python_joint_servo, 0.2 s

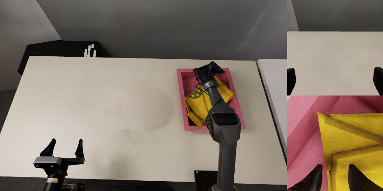R joints 5 145 -120 -23 59 69, 553 -333 34, 26 -34 -90, -81 -59 -1, 32. L joints 6 5 -1 1 14 -1, 186 298 184, 97 1 -23, 1 -100 0, 100. Camera 62 -5 887, 43 1 -90, 3 -100 0
right.servo_j([0.089, 2.535, -2.089, -0.408, 1.022, 1.208])
right.gripper.move(0.032)
left.servo_j([0.109, 0.095, -0.012, 0.018, 0.249, -0.025])
left.gripper.move(0.100)

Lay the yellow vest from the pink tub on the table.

right.servo_j([0.083, 2.547, -2.063, -0.415, 0.986, 1.223])
